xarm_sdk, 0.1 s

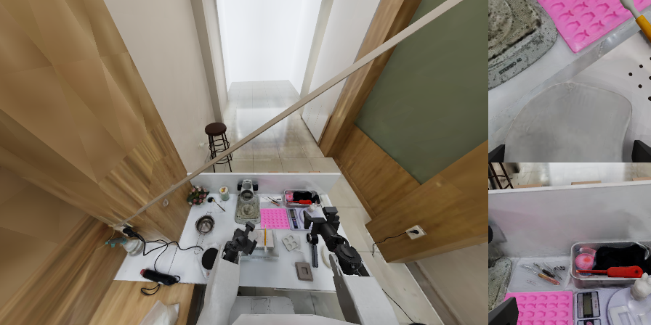R 447 -241 358, 92 2 -38, 1 -100 -3, 89. L 407 69 156, 50 -37 -79, -60 -80 0, 76. Base. Camera 160 58 978, 71 3 -70, 0 -100 -4
right.set_servo_cartesian([447.4, -240.6, 357.5, -175.2, -67.6, -4.1])
right.set_gripper_position(841)
left.set_servo_cartesian([406.7, 68.9, 156.5, -179.7, -38.1, -36.8])
left.set_gripper_position(715)
base.move(0.0, 0.0, 0.0)

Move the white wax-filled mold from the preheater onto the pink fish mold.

right.set_servo_cartesian([447.4, -240.6, 357.4, -175.2, -67.6, -4.1])
left.set_servo_cartesian([405.1, 63.5, 157.1, -180.5, -38.4, -36.8])
left.set_gripper_position(646)
